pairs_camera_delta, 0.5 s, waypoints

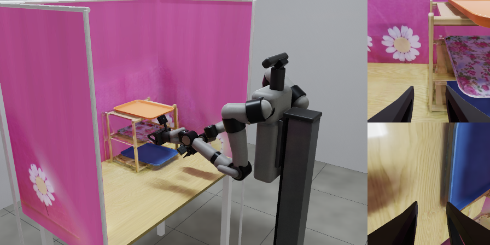R -6 176 2070, -51 61 60, -64 -74 21, 33. L -164 66 1903, -79 -4 61, 60 -27 75, 36. Base. Camera 965, 0 -94 -34

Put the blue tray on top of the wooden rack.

R: position x=+0 y=+1 z=+1 rotation rx=-0.2 ry=+0.2 rz=+0.1 grip=+1 | L: position x=+0 y=+0 z=+0 rotation rx=-0.2 ry=-0.3 rz=+0.2 grip=+1 | base forward=+13 left=-3 turn_left=+0.0
